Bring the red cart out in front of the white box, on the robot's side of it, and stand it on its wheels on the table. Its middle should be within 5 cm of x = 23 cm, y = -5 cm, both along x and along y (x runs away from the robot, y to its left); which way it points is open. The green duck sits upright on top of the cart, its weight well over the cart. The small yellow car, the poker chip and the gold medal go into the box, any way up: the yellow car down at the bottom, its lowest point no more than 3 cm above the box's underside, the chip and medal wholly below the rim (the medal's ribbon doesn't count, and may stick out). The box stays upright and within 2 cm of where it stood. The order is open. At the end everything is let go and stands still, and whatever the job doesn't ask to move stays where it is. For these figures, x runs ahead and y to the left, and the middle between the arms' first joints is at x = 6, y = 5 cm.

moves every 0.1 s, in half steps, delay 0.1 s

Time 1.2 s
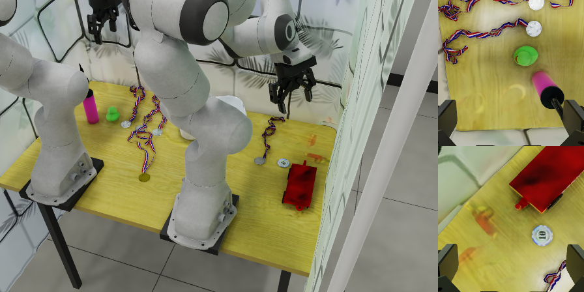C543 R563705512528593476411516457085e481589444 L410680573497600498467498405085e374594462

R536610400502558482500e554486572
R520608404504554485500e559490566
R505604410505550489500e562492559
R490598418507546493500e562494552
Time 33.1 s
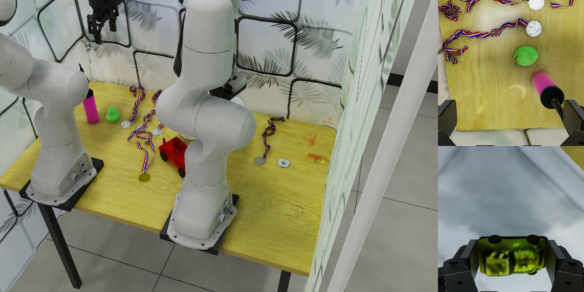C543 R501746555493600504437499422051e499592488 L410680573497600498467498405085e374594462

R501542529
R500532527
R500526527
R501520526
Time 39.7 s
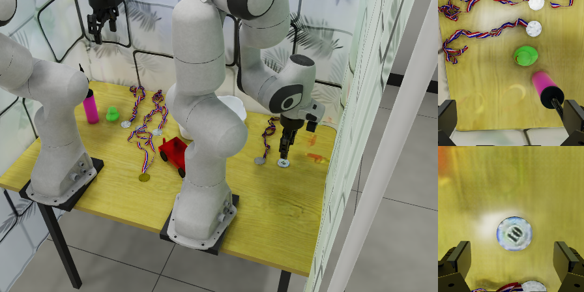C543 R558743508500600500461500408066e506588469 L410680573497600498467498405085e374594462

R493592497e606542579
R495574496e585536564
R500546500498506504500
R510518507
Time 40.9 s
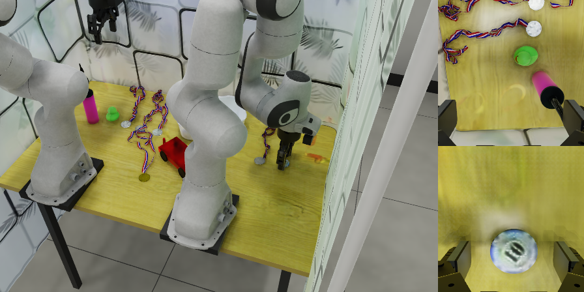C543 R557755508500600500460500408066e520593478 L410680573497600498467498405085e374594462

hold
hold
hold
R500498500500498500460
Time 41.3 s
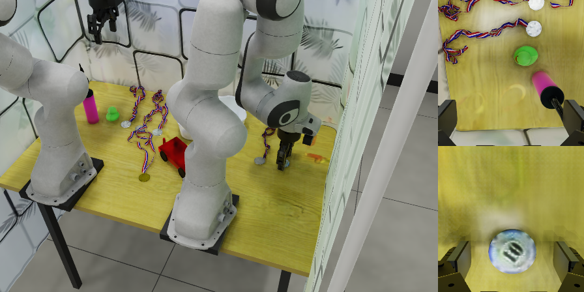C543 R557755508499600500460499409066e520593478 L410680573497600498467498405085e374594462

R500498500500498500460
R500498500500498500460
R500498500500498500460
R500500497500500500464
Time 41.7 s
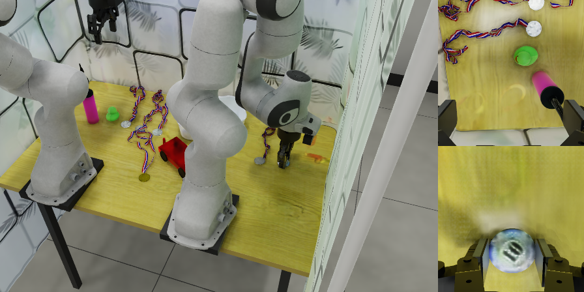C543 R557755508499600500460499408036e520593478 L410680573497600498467498405085e374594462

R500500497500500500464
R502500499500500500464
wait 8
R500476500
R500450500
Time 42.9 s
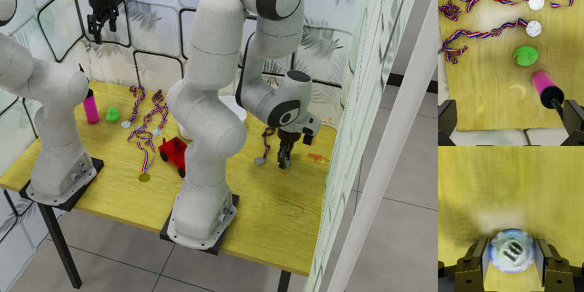C543 R557755508499600499460499408037e519593478 L410680573497600498467498405085e374594462

R498408501502512499490
R500368503502524496490
R470362524502538496490
R438372544504546495490
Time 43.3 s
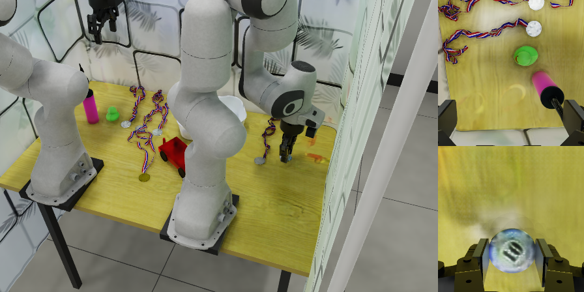C543 R558745508497600498455497411037e509590471 L410680573497600498467498405085e374594462

R413414557504542495490
R398454561505536496490
R397484559504532499490
R400500557506530501490
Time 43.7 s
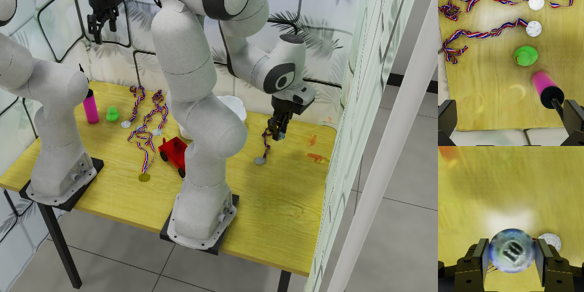C543 R550731517500600498439498421037e490587462 L410680573497600498467498405085e374594462

R405504556504530502490
R406502558504530502490
R405500556504530499490
R405500556504530499490
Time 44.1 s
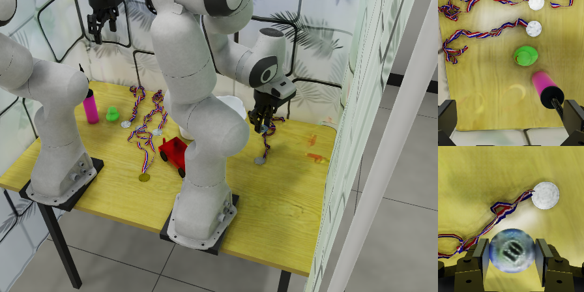C543 R537732525500600498429498430037e487587462 L410680573497600498467498405085e374594462

R405498556506528501490
R406496555506528501490
R405494553506530501490
R402496553504530502490
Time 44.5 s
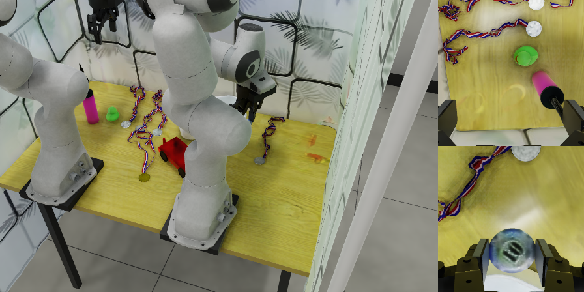C543 R526732531500600498421499438037e484587462 L410680573497600498467498405085e374594462

R400496550504530502490
R396498547505530504490
R397500545504530505490
R394504541504530505490
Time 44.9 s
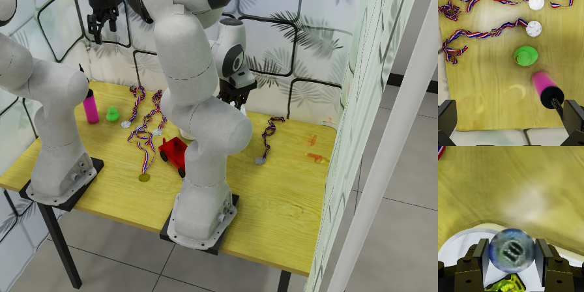C543 R512731539502600499413501451037e481588462 L410680573497600498467498405085e374594462

R392508541502528506490
R390514542503528508490
R404542534501532509490
R421570530503536510490
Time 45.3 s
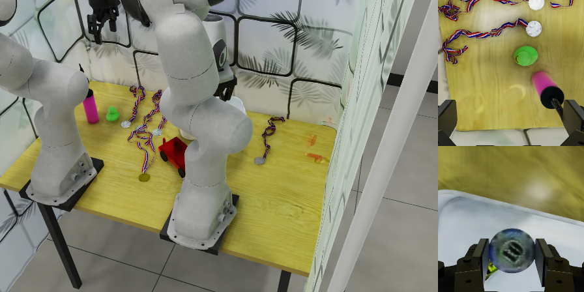C543 R499731544504600500408504462037e480588464 L410680573497600498467498405085e374594462

R446570521500530510490
R464588516499522513490
R475596513501514514490
R476580515502510516490e637530616
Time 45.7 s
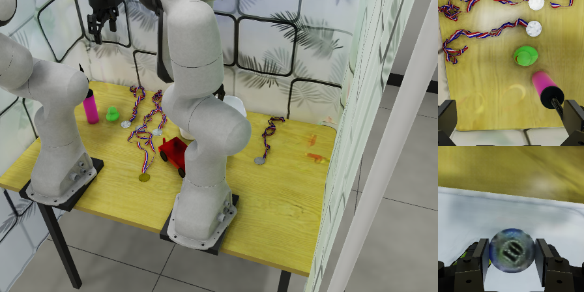C543 R493739546506600500404506473037e487589474 L410680573497600498467498405085e374594462

R473576510500508517490e620536606
R471570508499506516490
R471556508499506513490
R470544509500504510490
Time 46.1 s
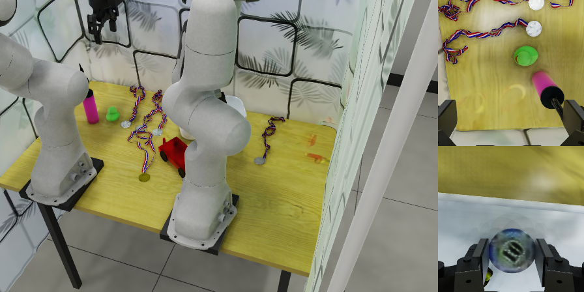C543 R494748546503600500403503475037e502592486 L410680573497600498467498405085e374594462

R471530508500502507490
R476522508502502506490
R477516506
R479512505e495508521
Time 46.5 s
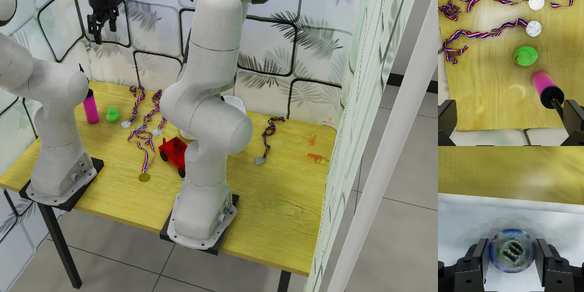C543 R493752547502600500403502475037e505594491 L410680573497600498467498405085e374594462

R478512504501502504517e496508518
R478512504499502506517
R478510504499504506517
R482510503499504506511
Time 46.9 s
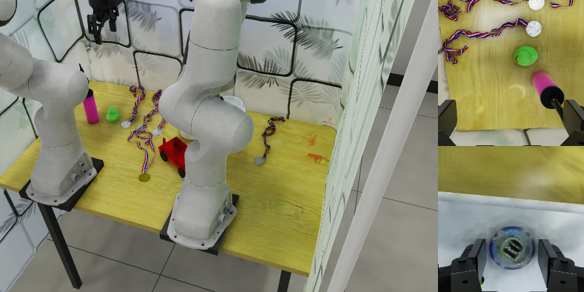C543 R492752547502600500403502475048e505594492 L410680573497600498467498405085e374594462

R487508502499504506500
R493506500
R497504502
hold
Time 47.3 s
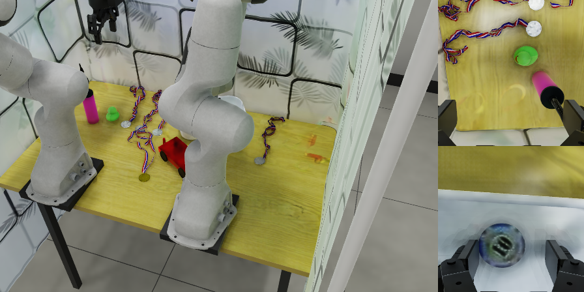C543 R490753547499600500403499477053e505595494 L410680573497600498467498405085e374594462

hold
hold
hold
R502476499
R502454499
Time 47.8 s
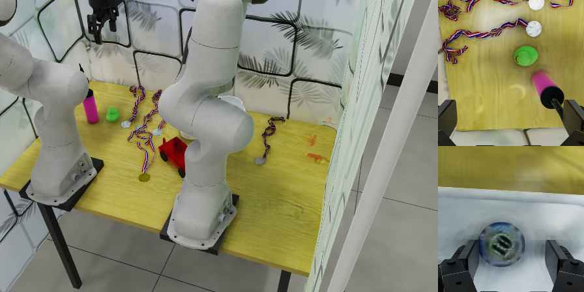C543 R490754548499600500403499477053e506596494 L410680573497600498467498405085e374594462

R505418496
R519386489501496492500
R542364472501496484532e308448305
R559350455502496482532e290464276
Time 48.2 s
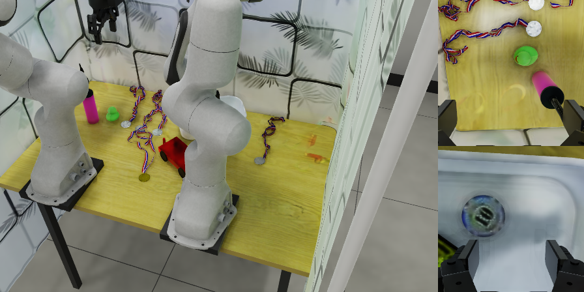C543 R485746551491600500403491478054e500592487 L410680573497600498467498405085e374594462

R555374456503496480530e323476305
R543404464506496481518e366490345
R534444468504498482506
R528480467501498487500
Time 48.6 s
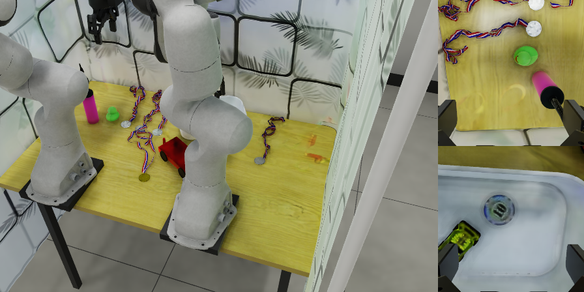C543 R489730550495600500403495477085e482588468 L410680573497600498467498405085e374594462

R525500470499500491500
R521504475
R521502478
R520498483
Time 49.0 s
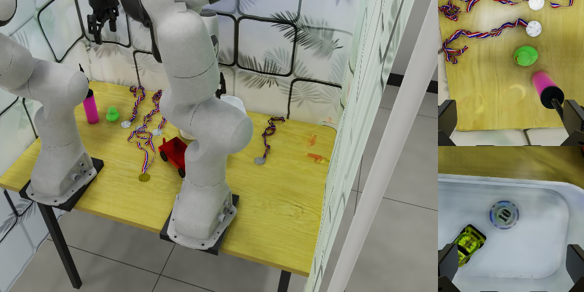C543 R490729548497600500403497477085e478588463 L410680573497600498467498405085e374594462

R517496490
R515492497
R509494499
R504496499
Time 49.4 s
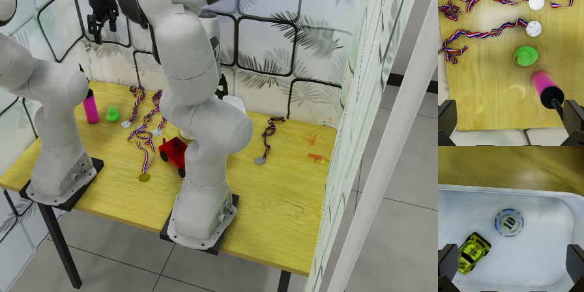C543 R492729546499600500403499477085e477588462 L410680573497600498467498405085e374594462

hold
hold
hold
hold
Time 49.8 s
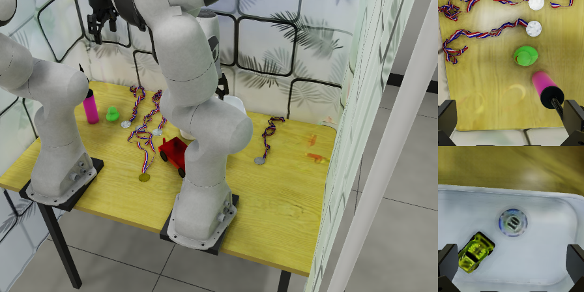C543 R493729546501600501403501476085e476588461 L410680573497600498467498405085e374594462

hold
R511498502e505498504
R547486501498498501500e505498496
R601470494497494500500e506498488
R661448481498492497500e506498474
R706430458498490494500e504500460
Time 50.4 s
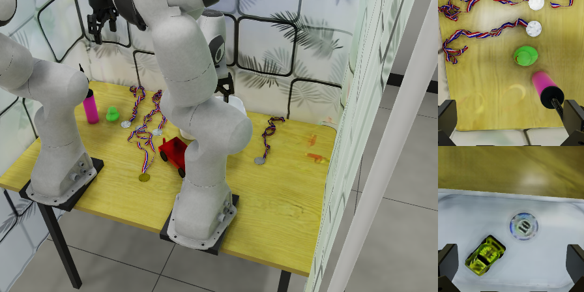C543 R500727545500600500403500475085e476588460 L410680573497600498467498405085e374594462

R727416428498488494500e499502447
R723412396498486497500e492506437
R705414370497486500500e485508432
R674422358498486501500e481512432
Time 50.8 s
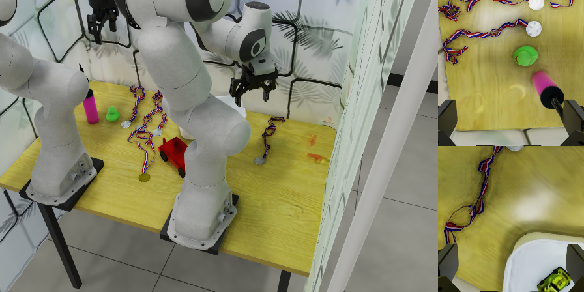C543 R530718537501600500404501471085e477588455 L410680573497600498467498405085e374594462

R638434359498488501500e478514439
R600450379500490500500e480514448
R563466413500492500500e486510463
R531482451497494500500e494506477
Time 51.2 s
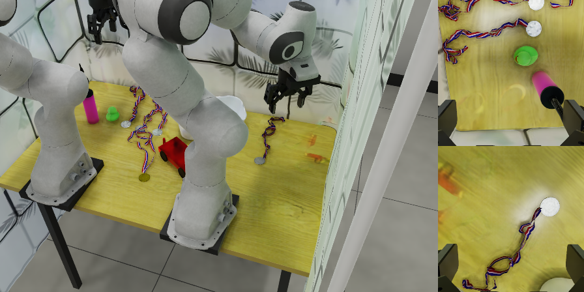C543 R555707514499600502406499466085e473590445 L410680573497600498467498405085e374594462

R512494476496494498500
R506500488494496499500
R506502491494496499500
R506502491494496499500
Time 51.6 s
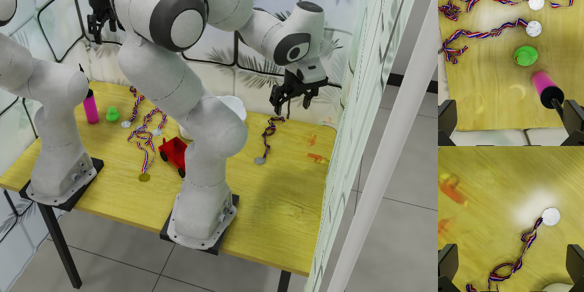C543 R557705511498600502406499465085e472591443 L410680573497600498467498405085e374594462

R506502491494496499500
R505502494
R503502498
hold
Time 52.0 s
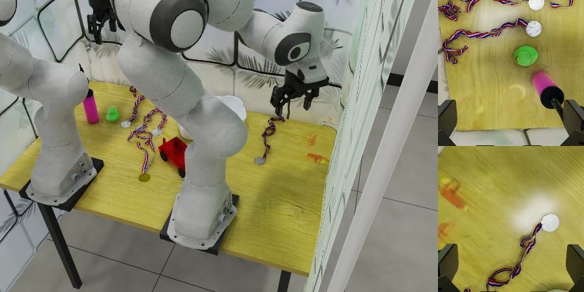C543 R558705509499600500407499463085e472591443 L410680573497600498467498405085e374594462

R501502504
R501502504
hold
hold
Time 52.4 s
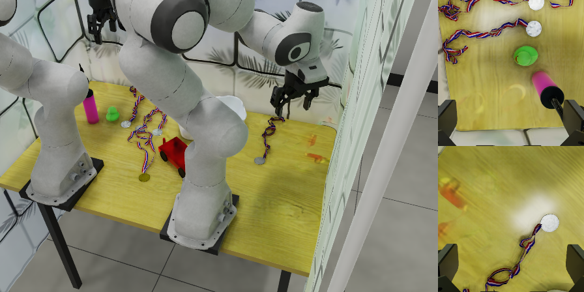C543 R558705509499600500407499462085e472591442 L410680573497600498467498405085e374594462

hold
hold
hold
hold
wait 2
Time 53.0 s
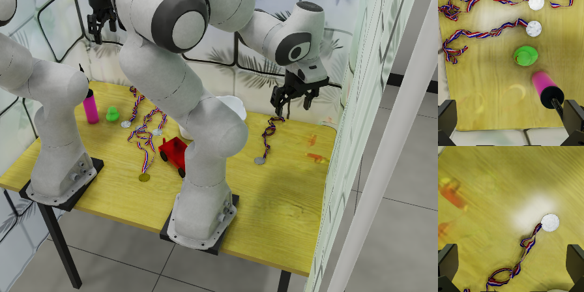C543 R558705509499600500407499463085e473591442 L410680573497600498467498405085e374594462

hold
hold
hold
hold
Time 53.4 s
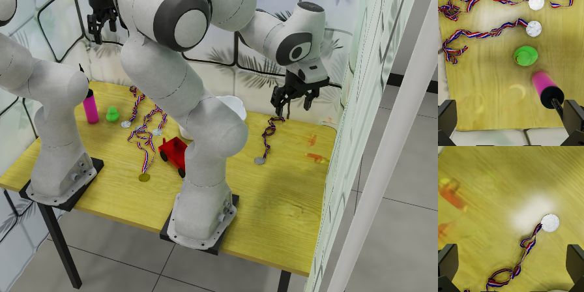C543 R558705509499600500407499463085e473591443 L410680573497600498467498405085e374594462

hold
L500504500e500498503
L500516503498494504500e502494513
L499534506499488508500e505488528
L498556511498482514500e509480547
L500580517498478521500e513472569
L504600519499474526500e518466590
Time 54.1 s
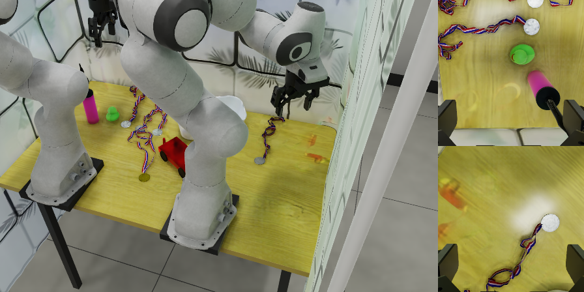C543 R558705510499600500407499463085e473591443 L409684572494600497473495404085e374593465

L508616519501472529500e524464606
L511626515501472529500e531466615
L513632508504474529500e538470621
L513632501505474528500e544476623
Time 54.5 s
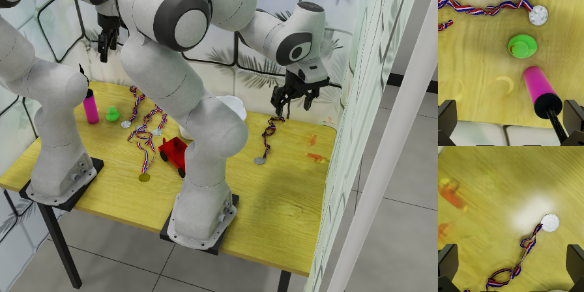C543 R558705510499600500407499463085e473591443 L409700573481598495489492401085e377589476

L514632492507476527500e548484621
L516628484508478524500e551490616
L515622477508482521500e554498609
L513612473509484516500e552502600
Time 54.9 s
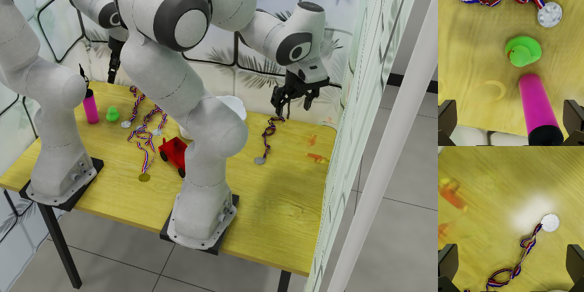C543 R558705510499600500407499463085e473591443 L410718570468594494503494400085e383587492

L512600472509488513500e549506588
L510586473508490511500e544508575
L508566477506492508500e536508558
L508546487505494504500e526508543
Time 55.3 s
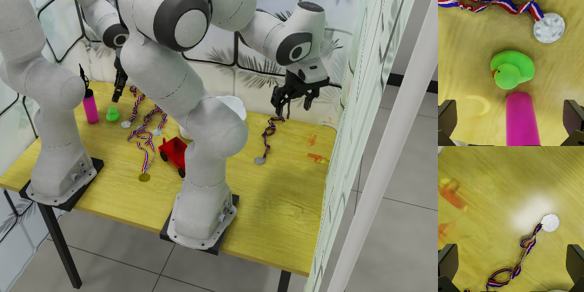C543 R558705510499600500407499463085e473591443 L411733565461592494510497401085e389587503

L508528497e516504526
L508514504
L507508507
L507506507
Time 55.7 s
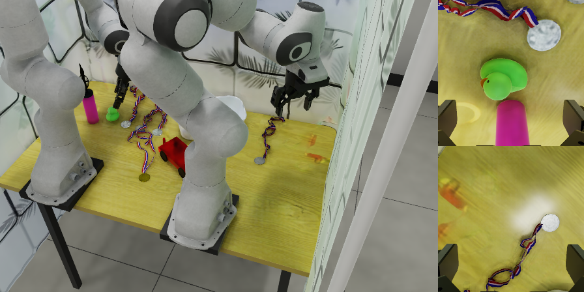C543 R558705510499600500407499463085e473591443 L411736563459591493512498401085e392588507

L506506508
L506506508
L505506504
L503506500
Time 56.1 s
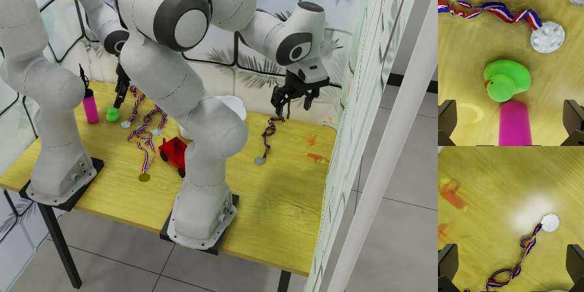C543 R558705510499600500407499463085e473591443 L411736564460591494512499401085e392588507

L502506499
L500504500
hold
hold
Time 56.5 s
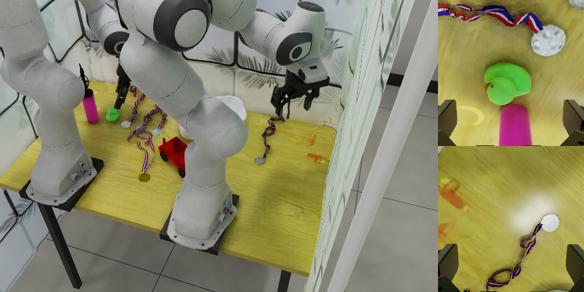C543 R558705510499600500407499463085e473591443 L412737564460591495512500401085e392588508

hold
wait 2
L494518505e510504520
L476562505501500502500e528518563
L462604498e546534605
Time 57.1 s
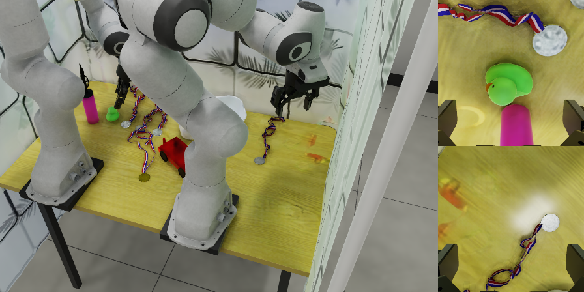C543 R558705510499600500407499463085e473591443 L411738565460592496511501401085e393589510

L460616485e550540617
L470590482493498500500e539534592
L485552489493498500500
L495518504
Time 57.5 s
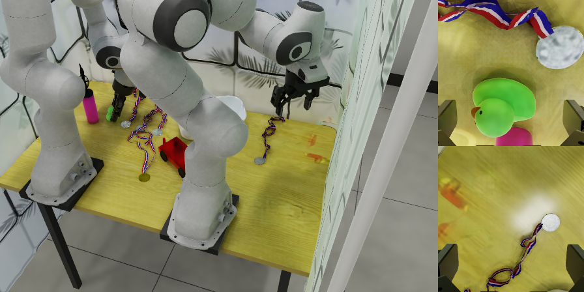C543 R558705510499600500407499463085e473591443 L406752562459591496511500401085e398592522

L501498519
L502490520
L501492519
L499492513
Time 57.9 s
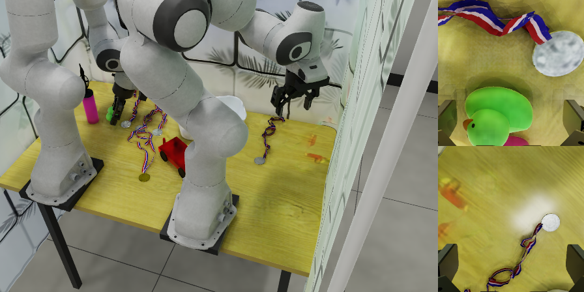C543 R558705510499600500407499463085e473591443 L406754562460591495511499401085e400594525

L497494507
L496496501
L498496497
L500496497
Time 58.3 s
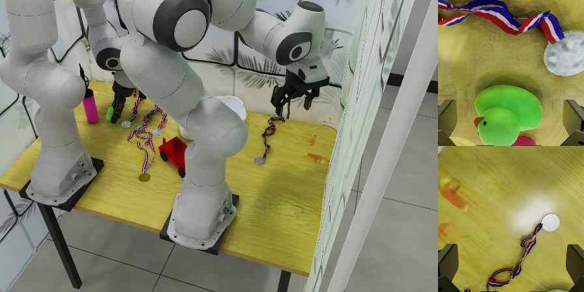C543 R558705510499600500407499463085e473591443 L406753564460591495512500401085e399594525

L500496497
L500496497
L499496498
hold
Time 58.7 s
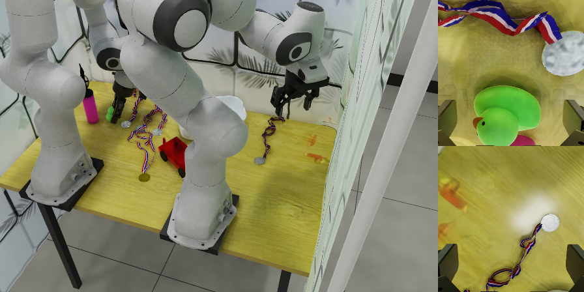C543 R558705509499600500407499463085e473591443 L406753563459591495511500401085e399594525

hold
hold
hold
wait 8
L499500496499498498460
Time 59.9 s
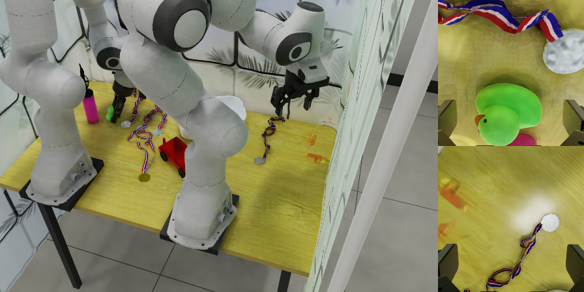C543 R558705509499600500407499463085e473591443 L406753564459591495511500401085e399593524

L500500497499498498460
L500500497499498498460
L502500499500500500460
L502500499502500499460
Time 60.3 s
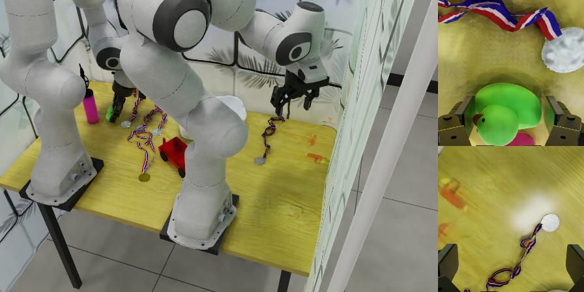C543 R558705510499600500407499463085e473591443 L406753563459591495511500401049e399593524

L502500499502500499460
L502500499502500499460
L503500500502500499460
L503500500502500499460
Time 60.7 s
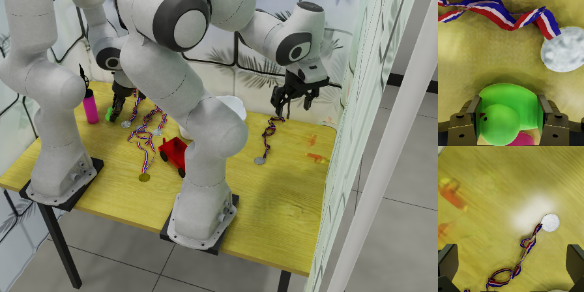C543 R558705510499600500407499463085e473591443 L406753563459591495511499401041e399593524

hold
hold
hold
hold
L510480503
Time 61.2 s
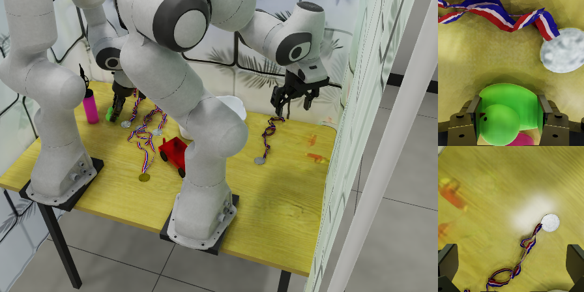C543 R558705510499600500407499463085e473591443 L406753563460591495511500401041e399593523

L520458503
L535418494500492500490
L546384482500484503490
L566378458500480503490
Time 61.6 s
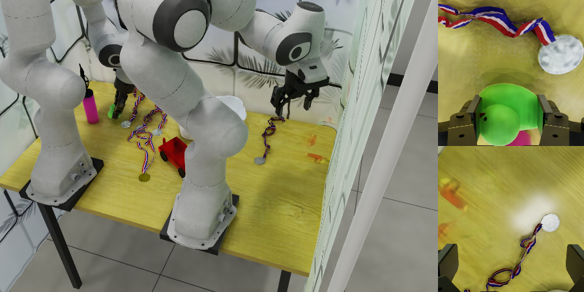C543 R558705510499600500407499463085e473591443 L409748563461592494515500401041e397591518

L582386439501476502490
L585422429500480500490
L580456426498482501490
L572482426497482502490
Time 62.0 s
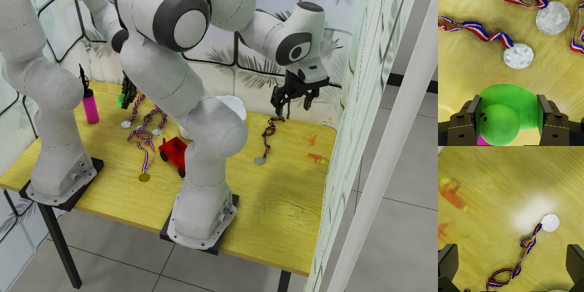C543 R558705510499600500407499463085e473591443 L421732556462592491526501403041e391587502

L570496425495480504490
L571500427495480504490
L576498428496480505490
L558498451496486505490
